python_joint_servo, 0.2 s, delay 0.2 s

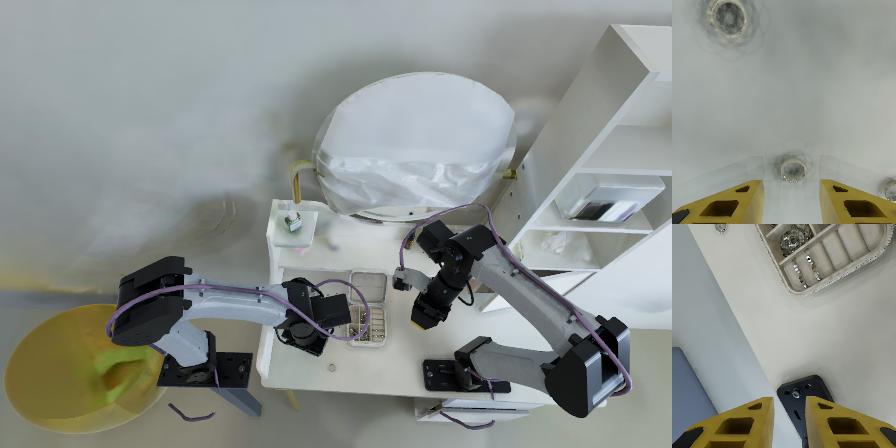R joints 31 66 54 -84 -26 -28, 85 -177 142, -30 33 -90, 78 -46 -43, 16. L joints -77 87 48 -47 0 -56, 59 66 34, 2 -7 -100, -35 -93 6, 28. Camera -191 19 896, 57 -1 -82, 2 -100 3
right.servo_j([0.542, 1.151, 0.946, -1.469, -0.447, -0.491])
right.gripper.move(0.016)
left.servo_j([-1.335, 1.519, 0.845, -0.829, 0.000, -0.975])
left.gripper.move(0.028)

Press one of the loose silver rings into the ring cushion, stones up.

right.servo_j([0.537, 1.151, 0.962, -1.487, -0.463, -0.503])
right.gripper.move(0.015)
